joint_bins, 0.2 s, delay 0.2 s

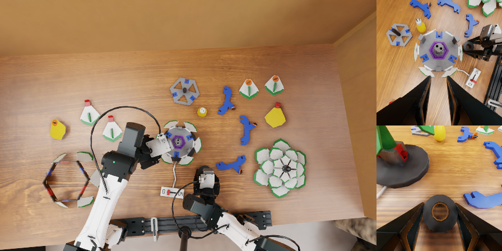R joints 62 78 15 1 42 51, 207 -106 22, 77 -1 -64, -1 -100 0, 55. L joints -21 91 80 -60 23 46, 307 67 186, 14 -46 -88, -94 -35 3, 28. Camera 271 -28 1115, 12 -2 -99, -4 -100 1

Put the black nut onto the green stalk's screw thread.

128 104 137 98 125 129 36 129 119 123 126 131 129 75
